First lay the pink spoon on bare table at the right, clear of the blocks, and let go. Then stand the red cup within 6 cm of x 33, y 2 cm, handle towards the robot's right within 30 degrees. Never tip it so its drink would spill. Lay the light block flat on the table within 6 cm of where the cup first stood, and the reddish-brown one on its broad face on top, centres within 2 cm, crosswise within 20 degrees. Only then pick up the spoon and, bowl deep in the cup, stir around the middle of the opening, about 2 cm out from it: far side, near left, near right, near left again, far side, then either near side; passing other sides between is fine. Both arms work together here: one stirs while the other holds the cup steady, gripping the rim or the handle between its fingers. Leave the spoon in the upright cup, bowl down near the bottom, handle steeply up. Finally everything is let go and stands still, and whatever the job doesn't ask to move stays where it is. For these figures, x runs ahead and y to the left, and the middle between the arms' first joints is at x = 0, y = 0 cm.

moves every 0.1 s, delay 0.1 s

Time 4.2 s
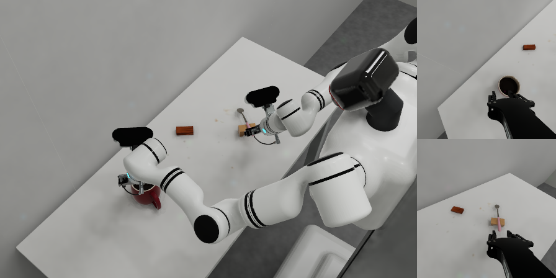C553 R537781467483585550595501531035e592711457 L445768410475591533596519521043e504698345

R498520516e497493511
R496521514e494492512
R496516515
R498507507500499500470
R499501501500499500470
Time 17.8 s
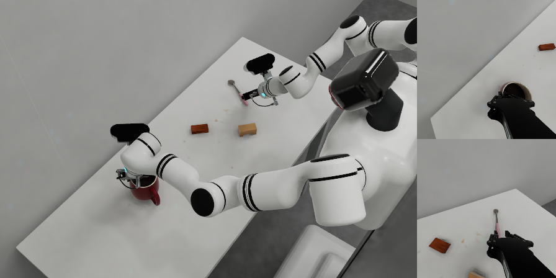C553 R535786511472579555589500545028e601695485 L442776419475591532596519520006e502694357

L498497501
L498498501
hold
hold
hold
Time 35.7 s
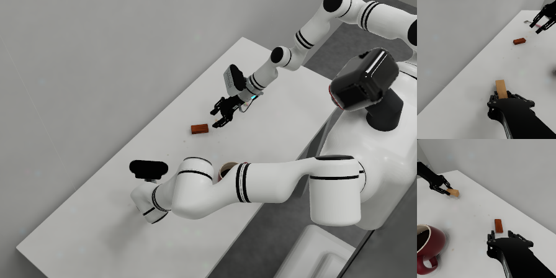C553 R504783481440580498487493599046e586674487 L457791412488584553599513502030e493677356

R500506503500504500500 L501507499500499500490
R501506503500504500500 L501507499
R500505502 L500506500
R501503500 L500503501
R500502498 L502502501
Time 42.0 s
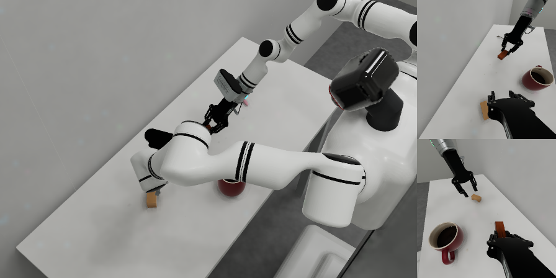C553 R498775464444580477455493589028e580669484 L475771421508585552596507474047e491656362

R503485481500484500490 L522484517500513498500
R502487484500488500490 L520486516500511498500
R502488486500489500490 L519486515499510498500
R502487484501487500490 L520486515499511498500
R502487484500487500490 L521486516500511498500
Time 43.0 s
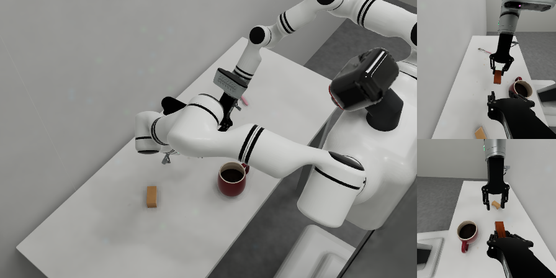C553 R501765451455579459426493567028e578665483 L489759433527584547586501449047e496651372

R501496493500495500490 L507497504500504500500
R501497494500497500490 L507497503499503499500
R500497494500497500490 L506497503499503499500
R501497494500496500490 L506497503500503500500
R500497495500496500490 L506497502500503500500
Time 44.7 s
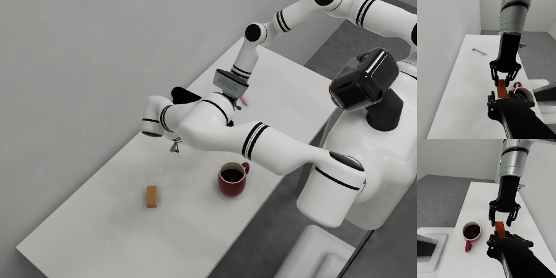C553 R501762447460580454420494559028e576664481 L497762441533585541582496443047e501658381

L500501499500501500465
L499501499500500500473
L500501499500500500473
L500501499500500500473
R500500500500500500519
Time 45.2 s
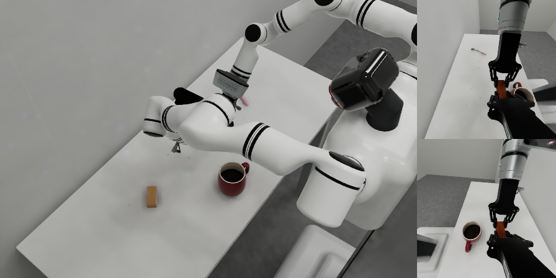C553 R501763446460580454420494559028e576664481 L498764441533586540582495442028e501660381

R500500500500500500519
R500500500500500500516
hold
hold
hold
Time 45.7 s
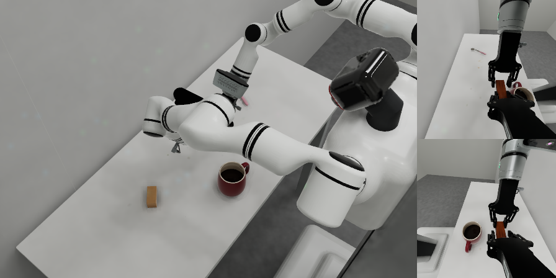C553 R501763446460580454420494559045e576663481 L498764441533586540582495442028e501660381

hold
R503494504
R505489507
R505487510
R504489508
R504491507
R503493506
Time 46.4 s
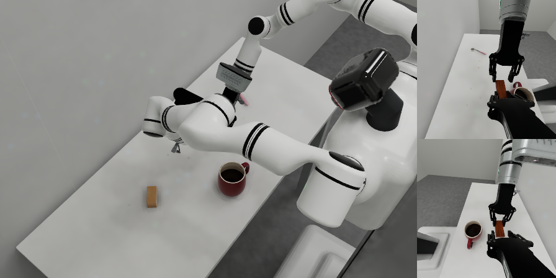C553 R504758449460580454419494559045e578660483 L498764441533586540582495442028e501660381

R503494505
R503494504
R503494504
R502495505
R502497503
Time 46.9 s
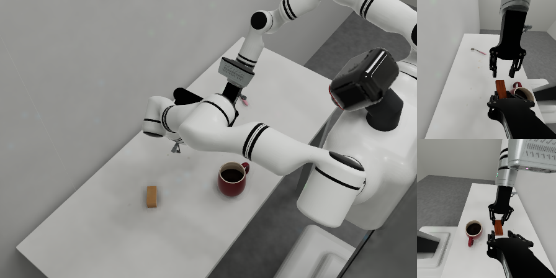C553 R505755450460580454419493559045e580657485 L498764441533586540582495442028e501660381

R501499502
hold
hold
hold
hold
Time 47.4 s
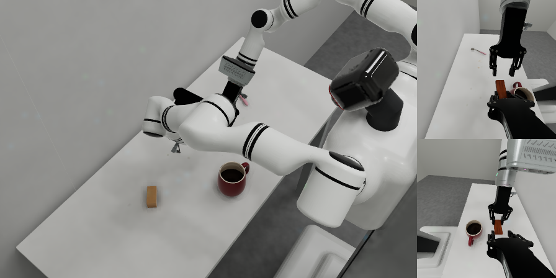C553 R505755451460580454419493559045e581656485 L498764441533586540582495442028e501659381

R504504507500508501487 L495502497500492500490
R507509514499515501487 L490504494500484500490
R510511520500518501491 L486504492499480501490
R509510521500518501500 L485503493500480501490
R510510519500518501500 L486503493500480501490
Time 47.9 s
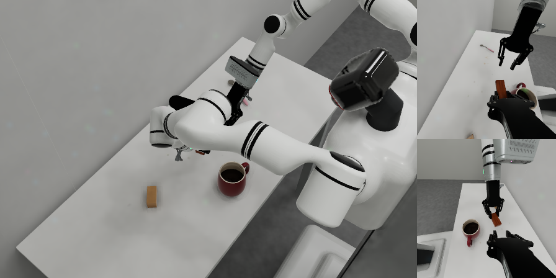C553 R508758455451579462432493573033e586655490 L495766439524586545592495461028e499654378

R509511521500518501500 L486505492500480501490
R509510519499518501500 L486505491500480501490
R509510519499518501500 L486506490499480500490
R509510518499518501500 L485506489499480500490
R509510518500518501500 L486506490499480500490
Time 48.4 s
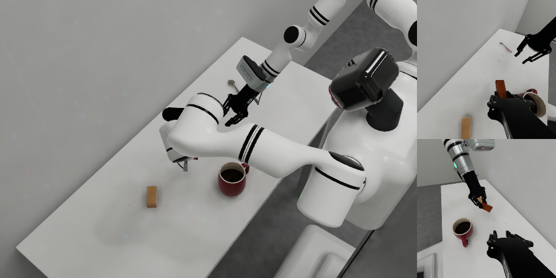C553 R512763464441578477456493589033e594657494 L489768436508586550600496491028e496651372

R510510518500518501500 L486506488499479500490
R510511517499518501500 L486507488499479501490
R510512516499518501500 L485509484499479500490
R511512515499517501500e505515500 L484511481498479500490
R511511515499517501500e503514499 L486510483498480500490
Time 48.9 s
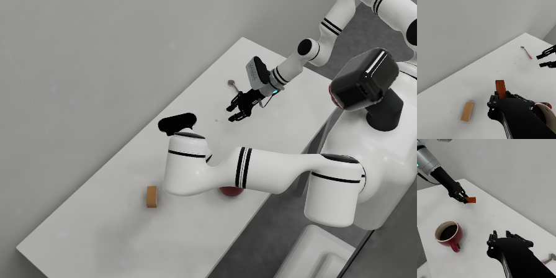C553 R518768474435576499491494599033e601665496 L482770432488586550595496530028e490659356

R509510515500516501500 L490509487499481500490
R509511513499517500500 L491509488499482500490
R510512514499517500500 L491509489499482500490
R510511514499517501500 L491508490499481500490
R511512514499518501500 L492508491499482500490
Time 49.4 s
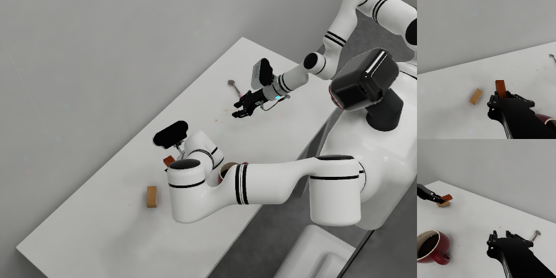C553 R523773483437575518521494598033e602673495 L474774426471586542578496562028e490670350

R510512513499518501500 L492508492499482500490
R510512513499517501500 L491507492499481501490
R510511514499517501500 L491507492499481501490
R510511515499517501500 L492507492500482500490e508517509
R510511514499517501500 L491506493500482500490e508516509
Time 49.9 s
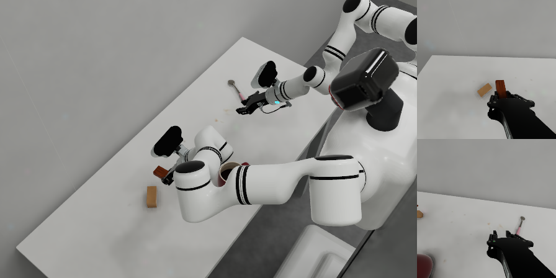C553 R528779492444574536551496586033e602683492 L469777421458586529552497585028e493678354

R511512514499518501500 L491507491499481500490
R510512514499518501500 L492507492499481500490
R510512513499517500500 L492506494500482500490
R510512513499517500500 L493509494500482500490
R510511512499516501500 L493511494499484500490
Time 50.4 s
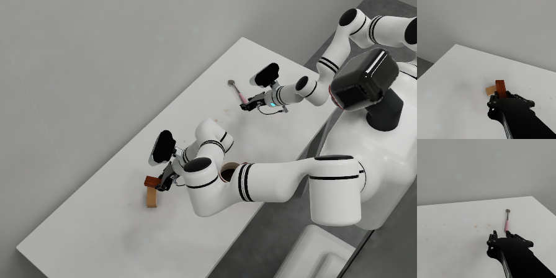C553 R533784500457574551575498566033e601691487 L462780417451586512520497598028e497684360

R506507507499510501500 L498508498499491500490
R504505504499507500500 L500508500500495500490
R503504504500506500500 L500510500500496500490
R503503503500505500500 L500510500500496500490
R502503502500504500500 L501508502501497500490
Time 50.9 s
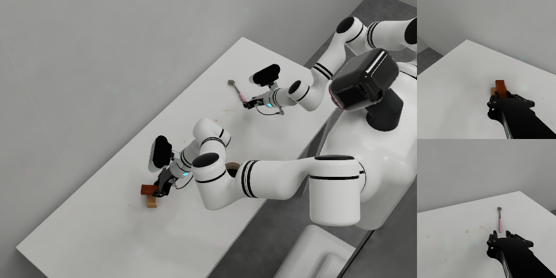C553 R536787504465574557585499553033e599695484 L460785414449586504505499600028e501688366

R502502503500504501500 L501507502501497500490
R501502501499504501500 L500506501
R502502502500504500500 L500506501500498500490
R502503502500504500500 L500506502500498500490
R500502500 L501504503
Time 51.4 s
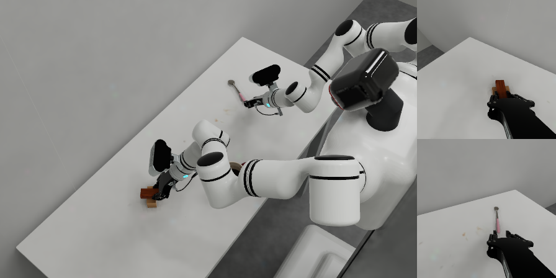C553 R537788506469574560589500547033e599696482 L459788413449586501500498600028e504690368

L503502503
L502500502
L502500502
L502500502
L501500502
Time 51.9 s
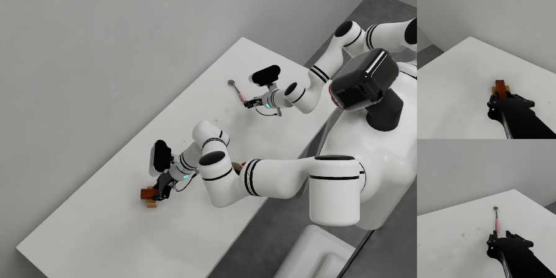C553 R537789506469574560589500545033e598696482 L459789414449586501499498600028e505690369

L501500502
hold
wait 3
L500500500500499500521
L500500500500500500521
L500500500500500500518
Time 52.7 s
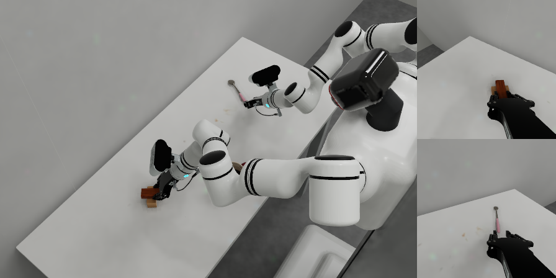C553 R537789506469574560589500545033e598696482 L460789414449586501499498600037e505690369

hold
L499500498
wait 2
R496501509 L503485498
R492503518 L507471499
R491502523 L507463500
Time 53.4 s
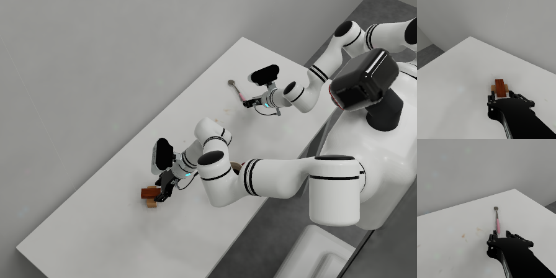C553 R536789508469574559589500545033e598696481 L462786414449586501499498600047e504689368

R495501515 L503477501
R496513510 L499491500
R495525509
R497521504
R499510498499499499468
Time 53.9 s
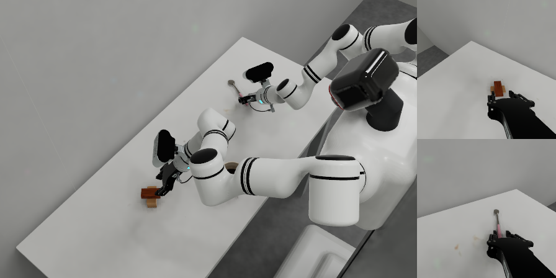C553 R533795516470574560590500545033e596698479 L463778414449586501499498600047e500685366

R500503498500499499468
R501500500500500500480
R500500500500499500490
R501500501500500500490
R501500502501500500490
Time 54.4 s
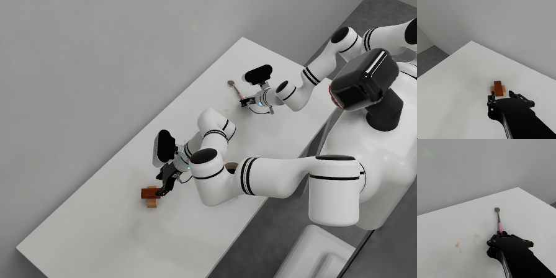C553 R533797515469575559589501545011e596698478 L463778414449586501499498600047e500685366

R500491500
R499484497
R498482500
R498484502
R498487501
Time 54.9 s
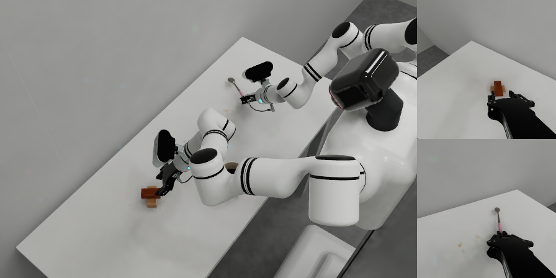C553 R533792514469574560589500545011e596696481 L463778414449586501499498600047e500685366

R498489500
R499491501
R499492501
R498492501
R498492500
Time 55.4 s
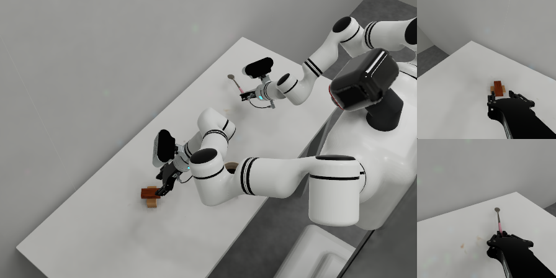C553 R532787513470574560589500545011e596694483 L463778414449586501499498600047e500685366

R499494500
R499496501
R499498501
R499499501
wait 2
R497490492493505502490 L508499502502507500481
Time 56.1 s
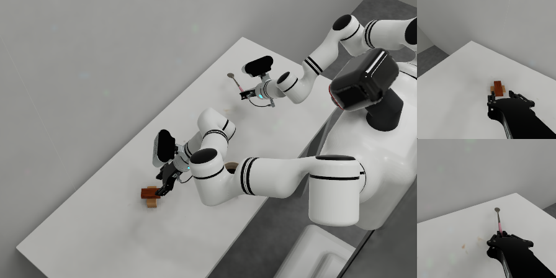C553 R532786513470574560589500545011e596692484 L463778414449586501499498600047e500685365

R495480483487510503490 L517498504504515501481
R494474482485512504490 L520498501504517501487
R496476482485513504490 L519498500503517501500
R496477482486513504490 L519497501504517501500
R495477480485513504490 L520498502504517501500
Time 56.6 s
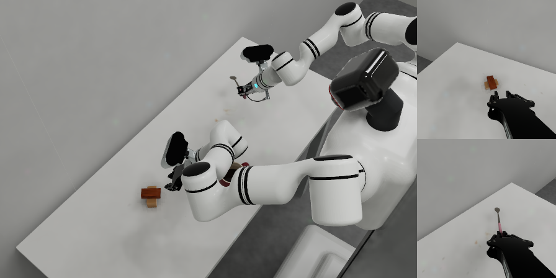C553 R530776504474585546595514526011e595686488 L472777417450585520525492597029e496684356

R495477479485512504490 L520498501504518501500
R496477480485512504490 L521497502504518500500
R496480478485513504490 L520497501504517500500
R496480478485513504490 L520497502504517501500
R496482475485512504490 L521498501504518501500
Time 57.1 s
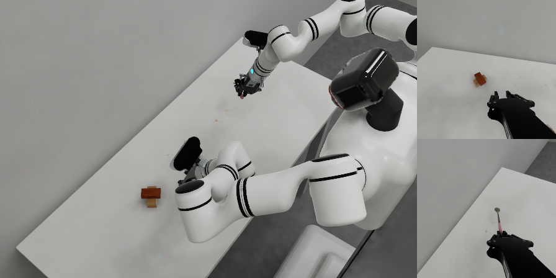C553 R527765493476593527597525498011e596680490 L483775419459582541554485583029e494682345

R496483475485513504490e505502501 L522498501504518501500
R496484473484513504490e505505500 L521498500504517501500
R497487471484512504490 L521498501504517501500
R498488470484512504490 L522500499504515499500e518518460
R497489470485512504490 L524502498503515498500
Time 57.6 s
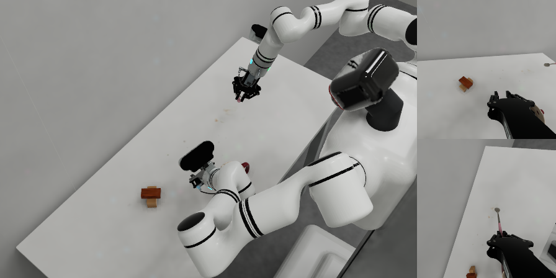C553 R524756479472596506590529469011e598681491 L493772421473577558578483559029e497685330

R497490470485512504490 L524499501504516499500
R497490467484512504490 L521498501504517501500e505498483
R497491466484512504490 L521499500504516500500
R496490466484512504490 L521498501504517500500
R496490466484512504490 L521498501504518501500
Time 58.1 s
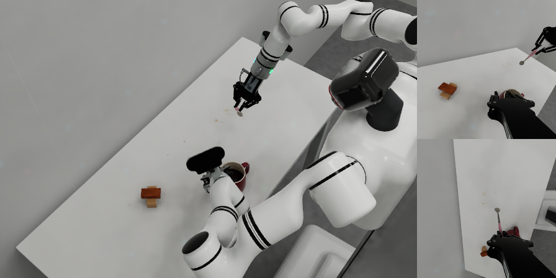C553 R522750464464592488578523442011e601685490 L505771422493572569592479532029e499685321

R496490466484511504490 L520497502504518501500e497493499
R496490466484511505490 L522497502504517501500
R496490466484512505490e512524488 L522497502504516499500
R496491469485511504490e510524487 L520497502504516500500
R497493473487509503490 L515496503503514501500
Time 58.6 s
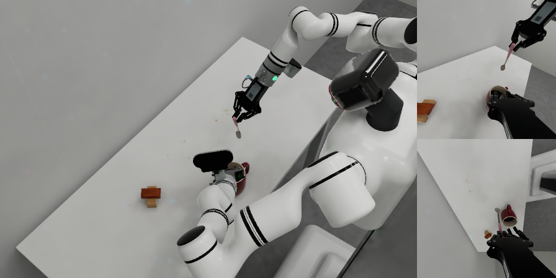C553 R520745448452583473561510422011e606693487 L517770423514567573598478501029e497681322

R497493479490507503490 L513498502502511501500
R498496487494504502490 L507499502502507501500
R498497489495504502490 L507500500501506501500
R498496489495504501490 L509500500501506501500
R499496488495503501490 L509499501502506500500
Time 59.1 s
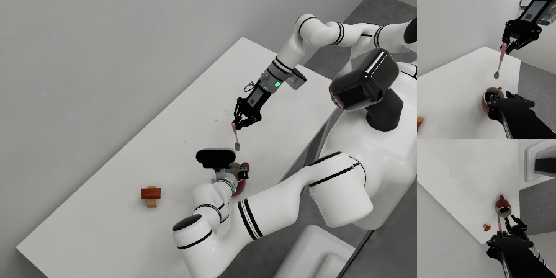C553 R519743440446577467552501415011e609699483 L521769424524565572597480486029e494678327

R498497491496503501490 L507500500501505500500e495494511
R498497492496503502490 L507500500501505500500e494493512
R499497492496503502490 L505497503501502498500
R499498492496503501490 L504499501501503500500
R499498491496502501490 L506500500501504500500
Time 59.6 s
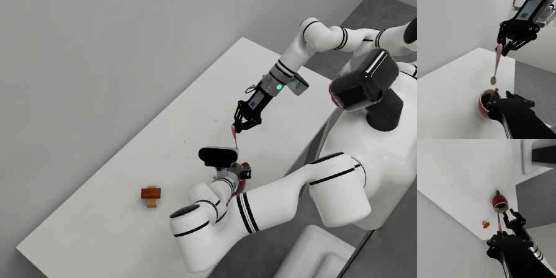C553 R518741437442574465548496412011e611702481 L524768424529563572596481478029e493676330

R499498493 L504501500500503500500
R500499497 L503500500
L502500500
L502501499
L501501499
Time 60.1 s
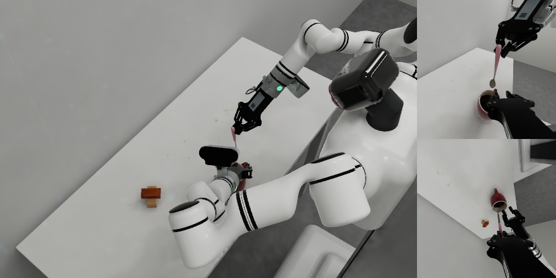C553 R518741435441573464547494412011e611703480 L525768424531563571595481475029e492676332

L501501499
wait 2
R497502495 L504509502
R494503492 L506516504
R494503491 L507517504
R495502493 L505512503
R496502494 L504509501
R496502495 L504509500
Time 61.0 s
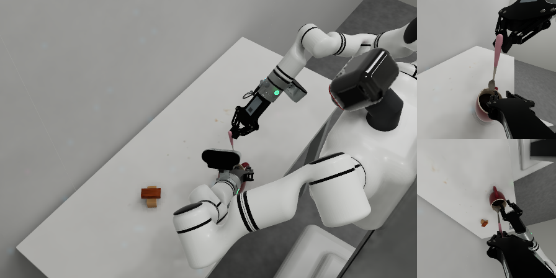C553 R516742432441572464547494412011e609704478 L527774426531563571595481475029e494681334

R496502495 L503509500
R496502496 L503507500
R497502496 L503507499
R497502496 L503507499
R497501496 L503507499
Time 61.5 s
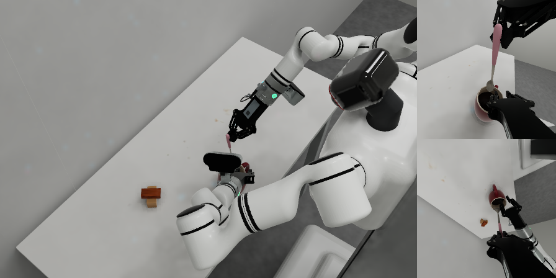C553 R514742430441572464547494412011e607705477 L527778426531563571595481475029e495684334

R498501497 L502504500500500500472
L501502499500500500472
L500501499500500500484
L500501499500500500495
L500501499500500500495
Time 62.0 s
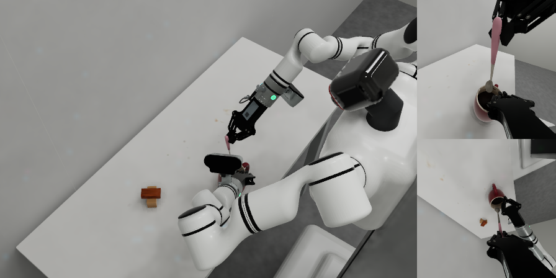C553 R514743429441572464547494412011e606705477 L528779426532563571595481475006e496686334

L500501499500500500495
hold
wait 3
R500515500
R500530500
R502523500
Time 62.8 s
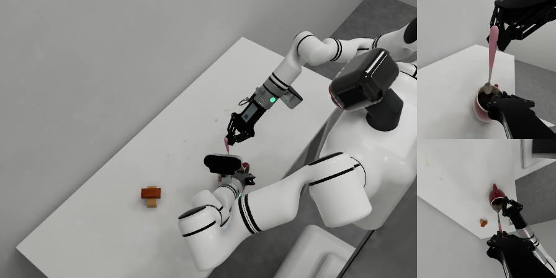C553 R513747429441572464547494412011e608706475 L528779426532563571595481475006e496686334

R501521499501501500490
R499529499502500502490
R501535500503500503490
R500532502505501505490
R499518500499501506490
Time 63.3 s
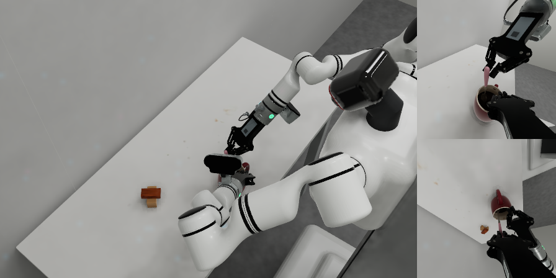C553 R514761429439572467547500412011e614711471 L528779426532563571595481475006e496686334

R499506498492501507490
R500501500489502505490
R502503502488502501490
R501502502488501498490e501492514
R501503503488501496490
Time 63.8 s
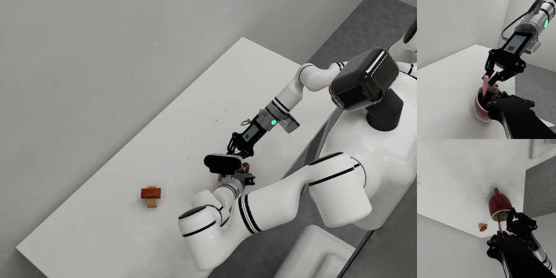C553 R513764427433562458546490412011e621712470 L528779426532563571595481475006e496686334

R501502502491500494490
R501502501492500491490
R501501500495498490490
R502502501497497489490
R502501502501496489490
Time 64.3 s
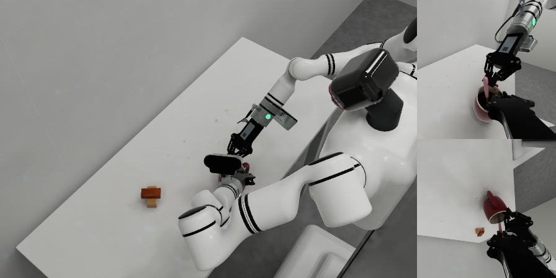C553 R514766427443564448544471415011e614708475 L528779426532563571595481475006e496686334

R502500502504495489490
R502499502507495491490
R502499503509496493490
R502499504512496496490
R500498504513497498490
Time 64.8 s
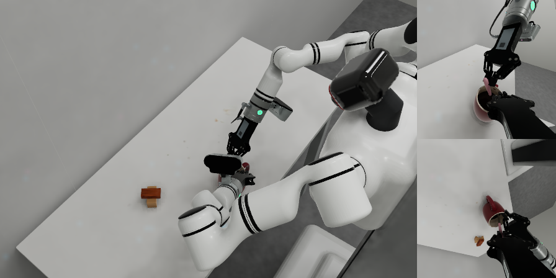C553 R515766427457577452544471415011e602701479 L528779426532563571595481475006e496686334

R500498504513498501490
R500498504513498504490
R501500502503499501490
R501501500493500497490
R500501501488502498490
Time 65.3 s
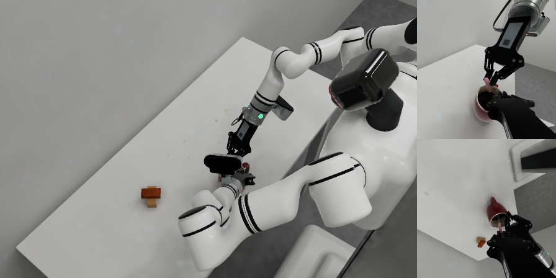C553 R515766428458582461547483413011e599699480 L528779426532563571595481475006e496686334

R499500500488502500490
R500501501489504503490
R499500500489504506490e523517492
R500501499492504508490
R498500498494505509490
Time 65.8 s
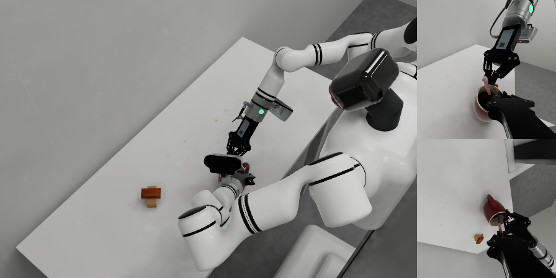C553 R514766428452571449545470416011e606704478 L528779426532563571595481475006e496686334

R498498498497504511490
R499498500500504511490
R500498501504503511490
R499498501506502510490
R499498501509501508490
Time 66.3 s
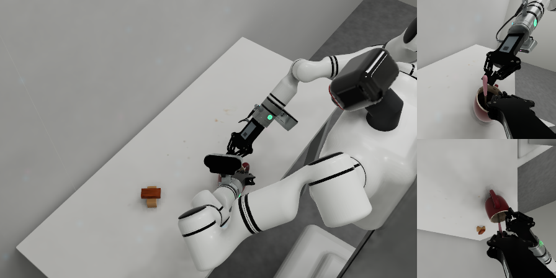C553 R513765428437561452545479413011e618710473 L528779426532563571595481475006e496686334

R500497501511500506490
R500497501511499503490
R500498502512499500490
R501499501512499496490
R501499500510499494490
